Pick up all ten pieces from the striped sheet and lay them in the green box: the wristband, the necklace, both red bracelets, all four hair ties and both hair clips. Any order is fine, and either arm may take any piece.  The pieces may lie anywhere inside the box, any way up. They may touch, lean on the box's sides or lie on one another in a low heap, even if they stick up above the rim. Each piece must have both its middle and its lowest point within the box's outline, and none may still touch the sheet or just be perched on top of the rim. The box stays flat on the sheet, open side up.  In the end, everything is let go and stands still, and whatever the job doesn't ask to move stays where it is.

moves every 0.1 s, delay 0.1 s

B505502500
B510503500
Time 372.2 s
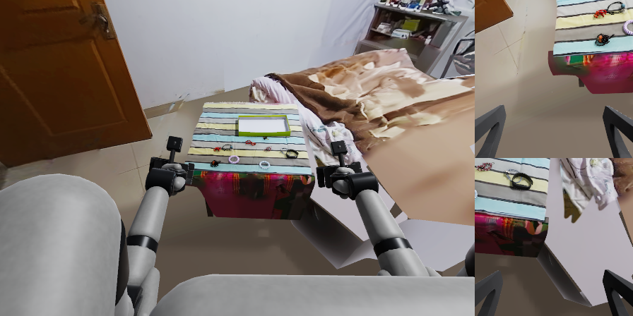C547 R584659384512567573598480502090e574605267 L446656384489565575598520496089e454605267

B514505500
B517506500
B518507499
B518507499
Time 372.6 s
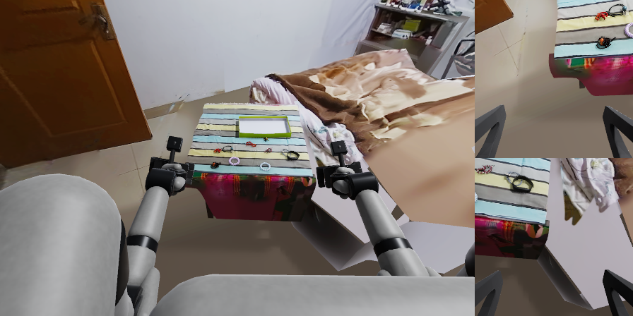C546 R583657389512567573598480502090e574602271 L445654388489565575598520497089e454603270

B518507500
B518507500
B518508500
B518508500
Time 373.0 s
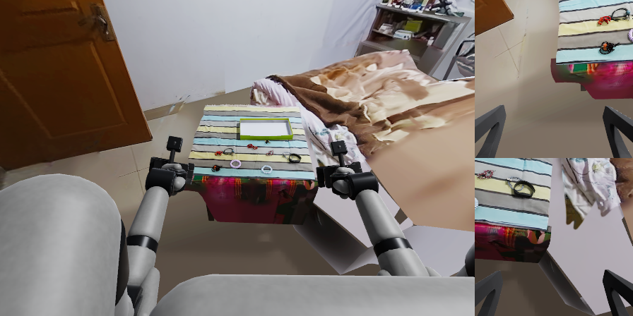C546 R582656387512567573598480502090e572601269 L443653387490565575598520496089e452602269

B518508499
B518507499
B518507500
B518507500
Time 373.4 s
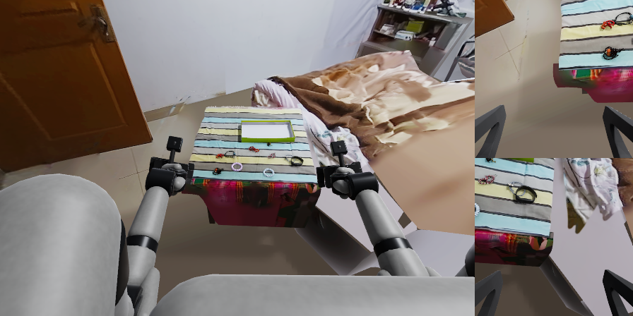C546 R583658386512567573598480502090e573604268 L444655386489565575598520496089e453604268

B518507500
B518508499
B518508499
B518508500
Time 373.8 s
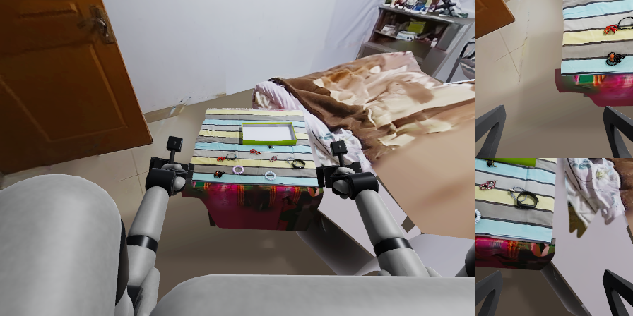C546 R583657386513567573598480501090e573602268 L445654387490565576598520496089e453603269

B518507500
B518507500
B518507500
B518507499
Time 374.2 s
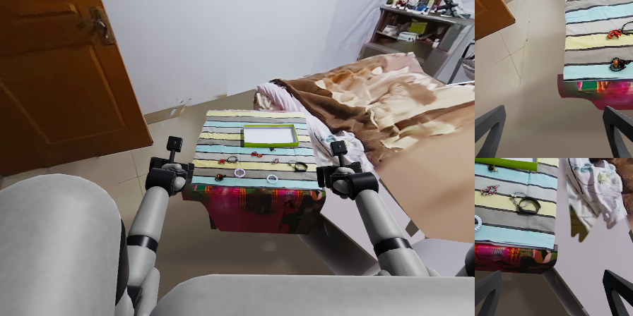C546 R588658386513567573598480501090e576603268 L449655387490565576598520495089e457604270

B518507499
B518508499
B518508499
B518508500
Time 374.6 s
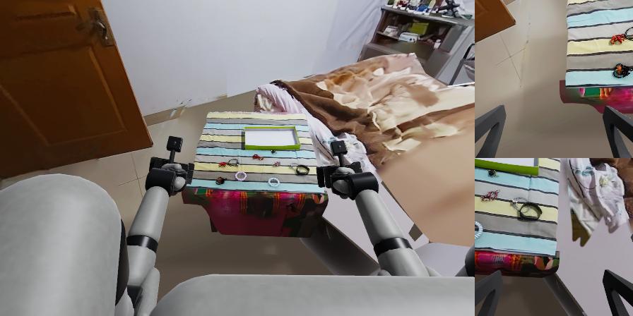C546 R586657386513567573598480501090e576603267 L448654386490565576598520496089e456603268

B518507500
B518507499
B518507499
B518507499
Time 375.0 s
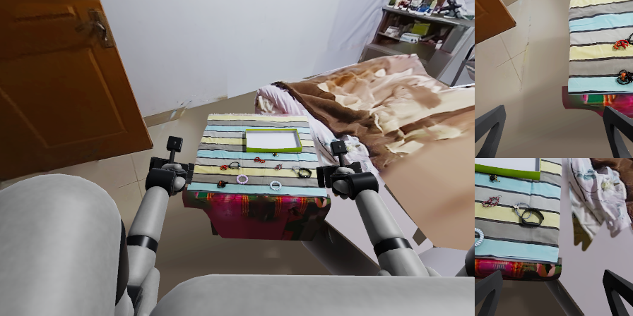C546 R585655384513567573598480501090e574601266 L447652385490565576598520495089e454601268

B518508500
B518508500
B518508499
B518507499
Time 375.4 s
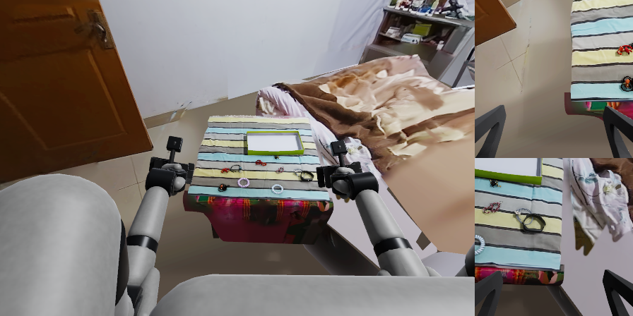C546 R584658392513567573598480501090e573603273 L446655392490565576598520495089e453604275

B518507500
B518507500
B518507499
B518507499
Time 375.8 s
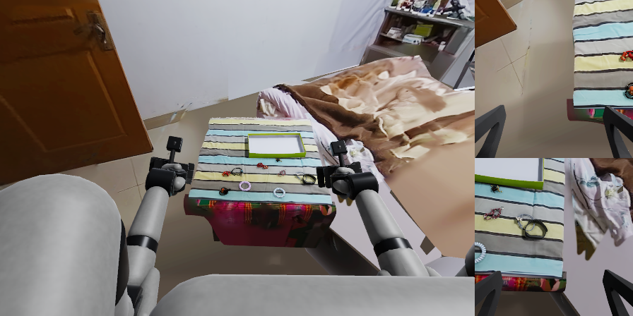C546 R585656387513567573598480501090e574601268 L446653387490565576598520496089e455602269

B518508500
B518508500
B518508499
B518507499
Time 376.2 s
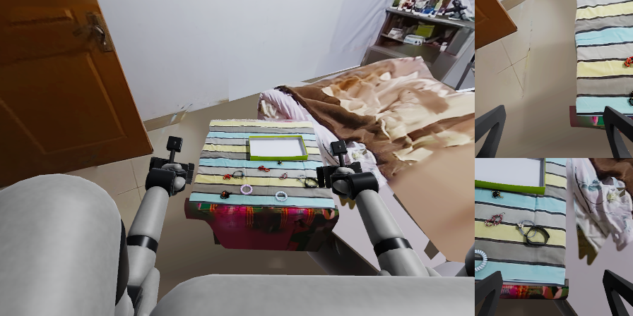C547 R584661384512567573598480502090e575607266 L446658384489565575598520496089e455607266

B518507499
B518507499
B517507499
B518507500
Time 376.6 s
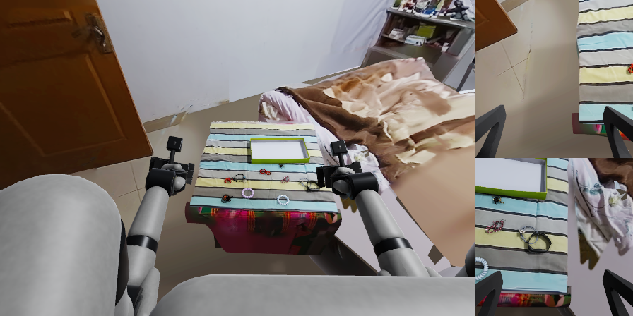C547 R584658388512567574598480503090e575603269 L446655386489565575598520497089e455604268

B518508500
B518508499
B518508499
B518507500
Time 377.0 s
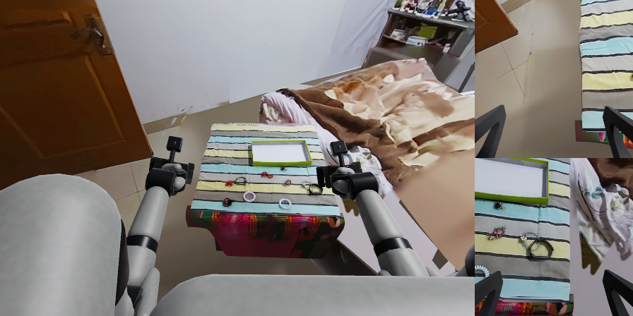C546 R587656385512567573598480502090e577602266 L448653384489565575598520496089e457602267

B518507499
B518507499
B518507500
B518508500
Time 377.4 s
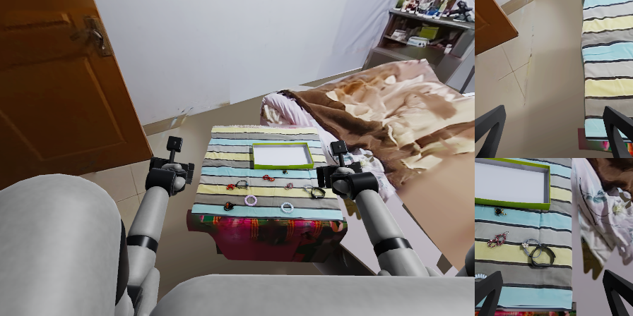C547 R583657386512567573598480502090e573603268 L445654386489565575598520496089e453603268

B518508499
B518508499
B518507499
B518507500
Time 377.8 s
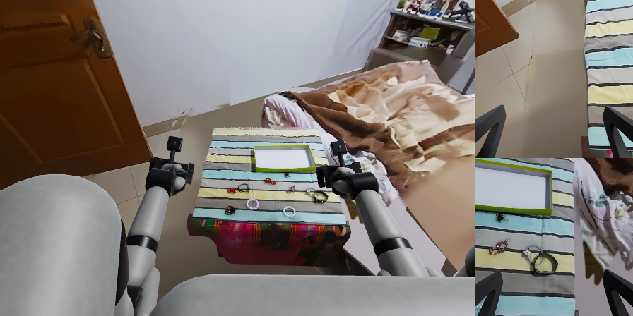C547 R583655386513567573598480501090e573600268 L445652386490565576598520496089e453601269

B518507500
B518507499
B518507499
B518507499
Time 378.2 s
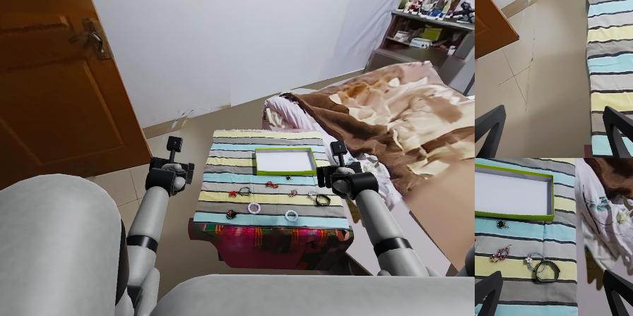C546 R585657388512567573598480502090e575602270 L446653387489565575598520497089e455603270

B518508499
B518508500
B518508500
B518507499
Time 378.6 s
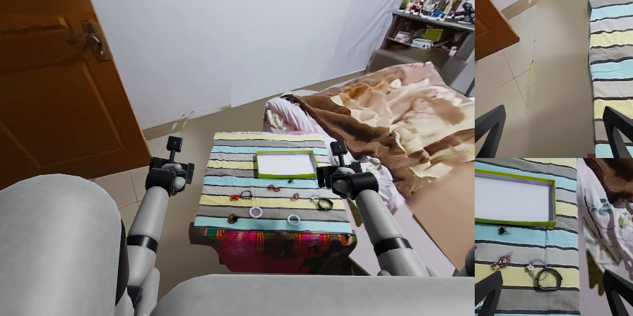C546 R588656389513567573598480501090e577601271 L449652389490565576598520496089e457601272

B518507499
B517507500
B517507500
B518508499
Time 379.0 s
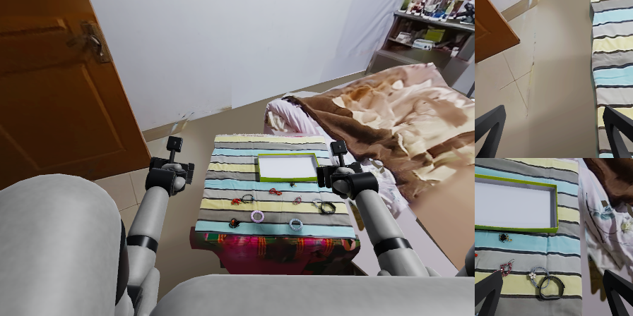C548 R578660381513567573598480501090e567606263 L440657382490565576598520496089e448606264

B518508499
B518508500
B518507499
B518507499
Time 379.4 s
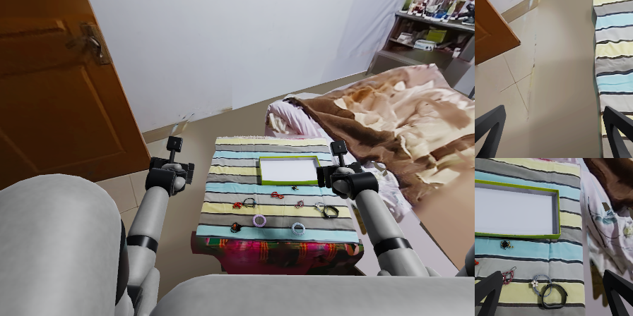C547 R582656386512567573598480502090e572602267 L444653386490565575598520496089e452602268

B518507500
B518507500
B518508499
B518508499
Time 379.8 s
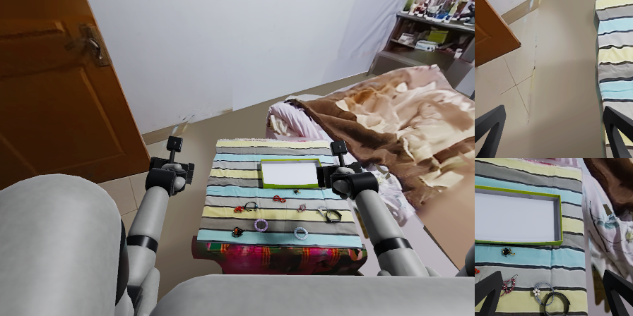C547 R586659384512567573598480502090e577605266 L448656383489565575598520497089e457605265

B518508499
B518507499
B518507500
B518507500
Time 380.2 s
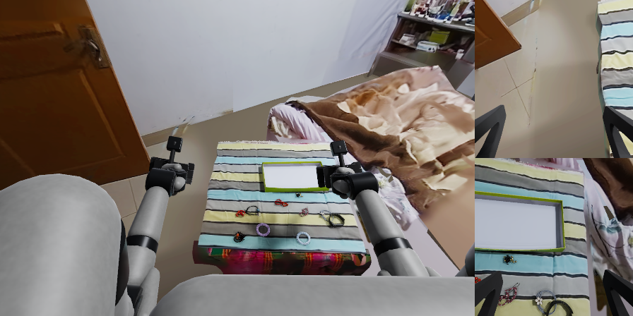C546 R585656386513567573598480501090e575601268 L447652386490565575598520496089e455602268

B518507499
B518508499
B518508499
B518508500
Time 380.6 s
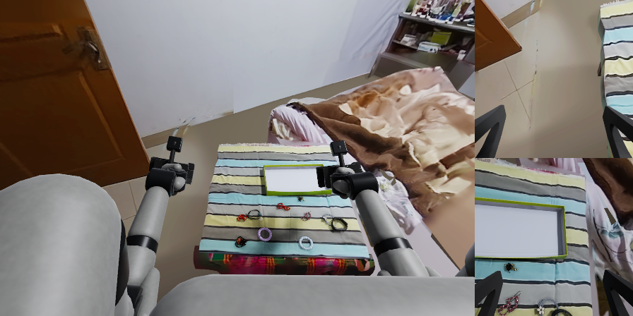C546 R583656390512567573598480502090e573602271 L445653389489565575598520496089e453602271

B518507500
B518507499
B518507499
B518507500
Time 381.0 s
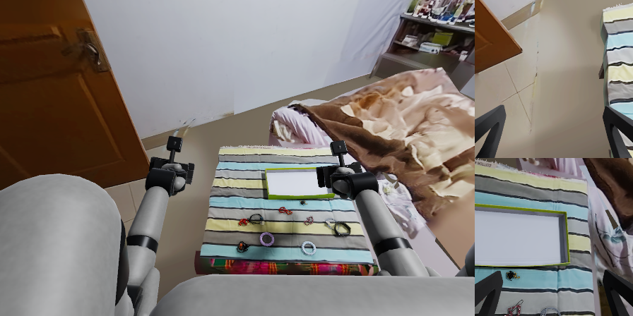C547 R584660385512567573598480502090e575605267 L446656384489565575598520497089e455606267

B518507500
B518507499
B518508499
B518508500
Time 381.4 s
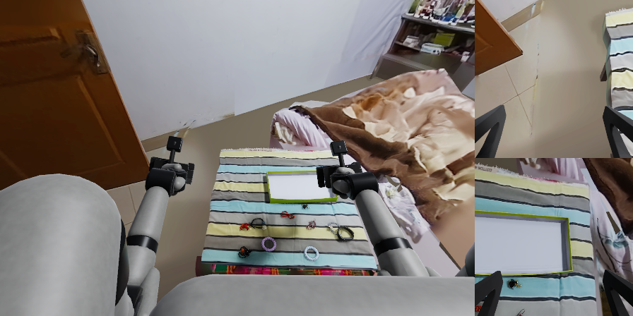C546 R585656387512567573598480502090e575602268 L447653386490565575598520496089e455602269

B518508500
B518507499
B518507499
B518507499
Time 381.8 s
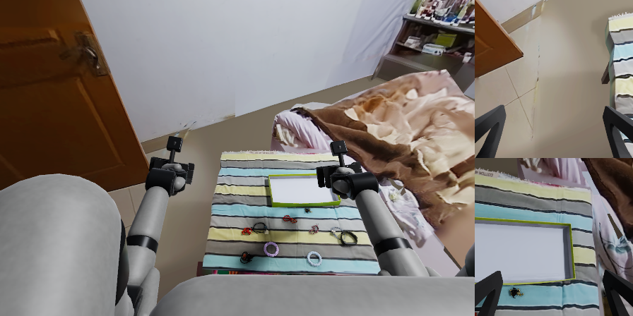C546 R587657388512567573598480502090e577603269 L448654387489565575598520497089e457603269

B518507499
B518508500
B518508500
B518508499
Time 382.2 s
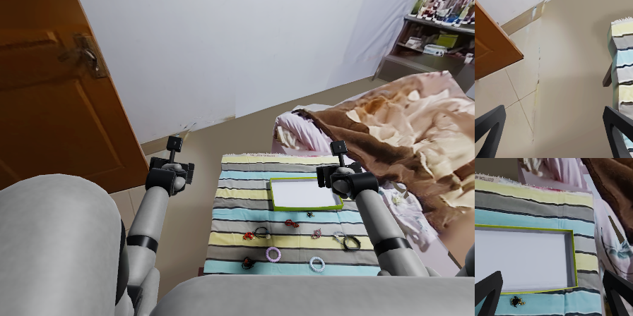C546 R585655387513567573598480501090e574601268 L446652387490565576598520496089e454601270

B518507499
B517507500
B517507500
B513506499
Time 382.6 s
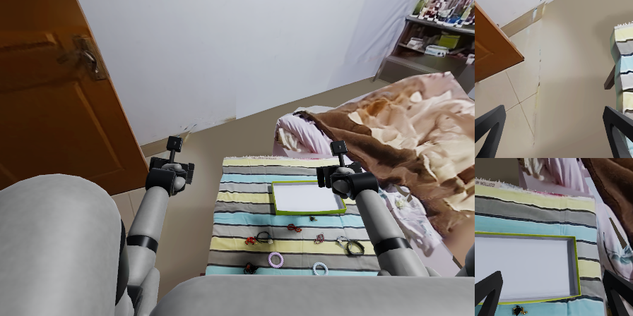C547 R585657385513567573598480501090e575603266 L447654386490565576598520496089e455603267

B508504499
B504503500
hold
hold
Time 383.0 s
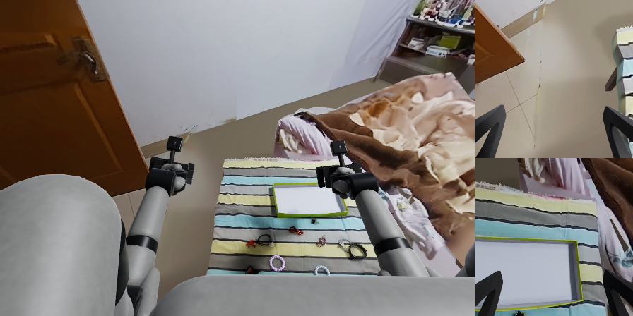C546 R586652392512567573598480502090e576597274 L447649391489565575598520497089e456598273

hold
R497507499495500501495
R494514499491499501495
R489520500487498502492
R484521501484498503492
R484521501483498503493
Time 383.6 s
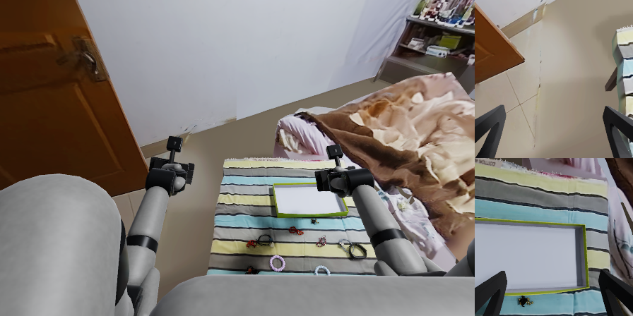C546 R583663389510582556598484507077e574593283 L447649391489565575598520497089e456598273

R484520503484498503500
R484520503484498503500
R483519502484498503500
R485517504485499503500
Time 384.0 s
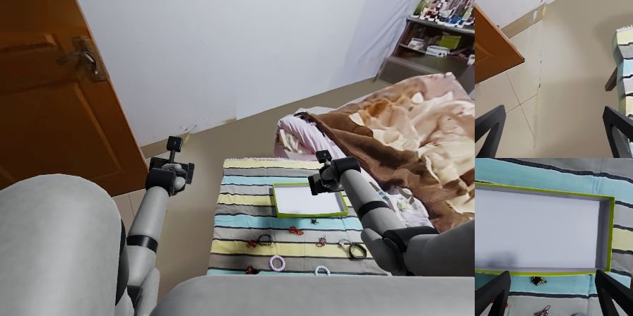C546 R579674386507593536599488512075e570584296 L447649391489565575598520497089e456599273

R487505509493499503500
R478505508495496504500 L500503500
R482508507494498504500 L499505498
R489518495492499502500e479522506
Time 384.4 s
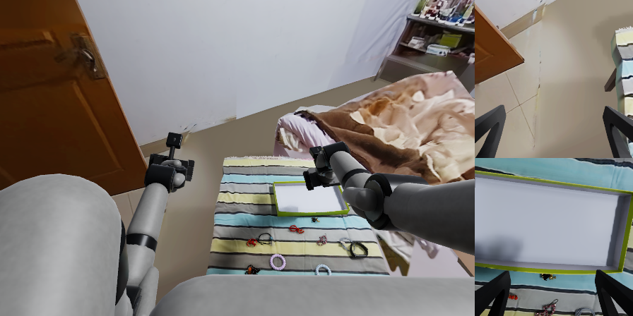C547 R575678382504597525599493515075e561580302 L448651385490565576598520496089e455607267

R492515500494499501500e485522506
R490510505496500502500 L498500499
R491511504496499502500 L499498500
R497509504496499501500 L500498499
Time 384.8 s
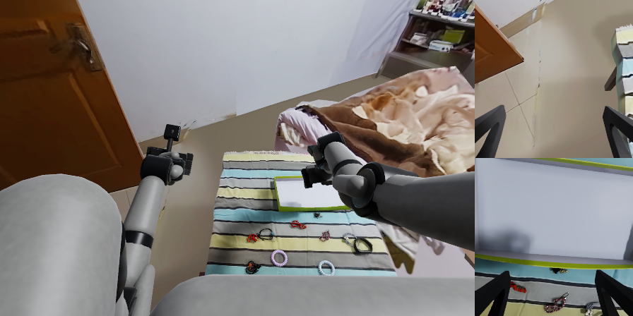C546 R573673380501598518599496515075e558577302 L447644383490565575598520496089e453606265

R495513499495499501500e494522505 L500496499
R497511500495500500500e494522505 L499494501
R494508503 L500495500
R495509503496499501500 L501496499
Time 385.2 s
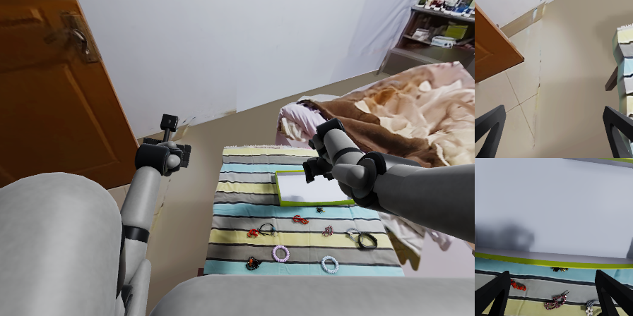C546 R568664386501599512599498514075e554570311 L445632391490565576598520496089e448602274

R497510500495499501500 L501496498
R496511499496499501500 L500494500
R497509502497500500500 L501497500
R496508502496500500500 L500498499
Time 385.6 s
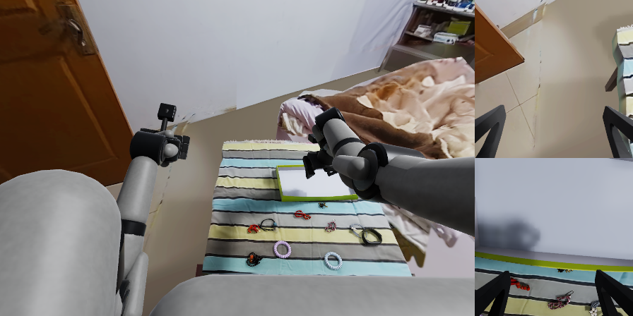C547 R573664377500600506599499516075e560573304 L450630381489565575598520497089e454607265

R496509502495499501500 L500496500
R493511502495499501500 L500496500
R495511502495499501500 L501497499
R495508503497499501500 L501496499
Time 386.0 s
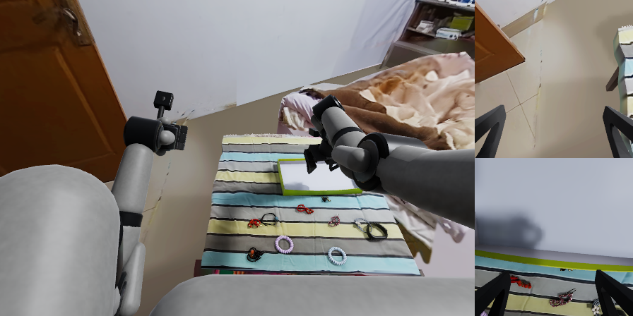C547 R570655376499600500599501516075e555567306 L447618382489565575598521497089e449603269

R497505504 L501495499
R498504502 L501495499e499500501
R498503500 L501495499e500495500
R495502501e500496499 L498492500e502493500
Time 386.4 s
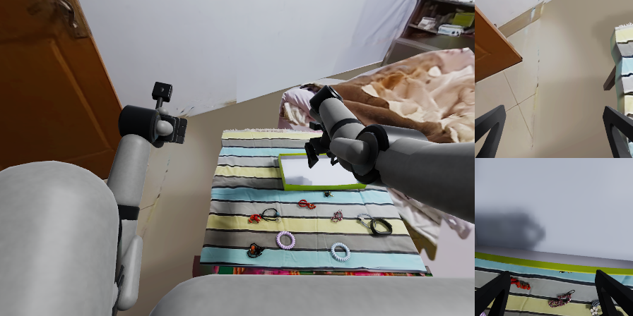C546 R567646382499600499598501519075e553561311 L445609384489565575598520498089e448598273

R496502501e502494499 L499493500e503492498
R503499501 L500497499e503492497
R505498502 Le503492496
R496501499e502494498 Le503492496
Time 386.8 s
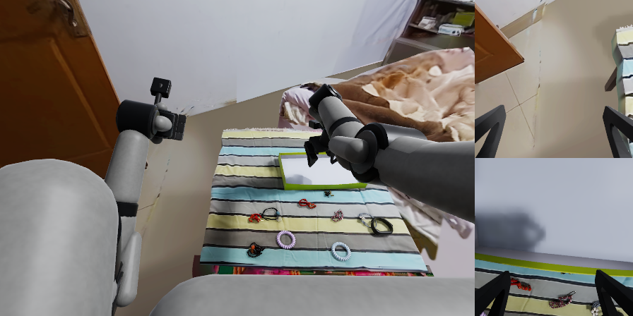C546 R570643382501600501599499517075e553559310 L447606386490565576598520496089e447596275

R495504497e502492499 Le503492496
R503499500 Le503492496
R505497503 Le504493496
R497501500e502495498 Le504493496
